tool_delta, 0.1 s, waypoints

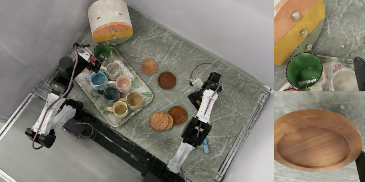R 386 1389 304, 1 100 2, 82 -2 57, 90. L -198 1108 497, 61 16 77, 76 13 -63, 92. Camera 1439, 0 96 26, 100 0 0

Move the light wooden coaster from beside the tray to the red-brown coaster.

R501499518502501496484 L500500500500500500500
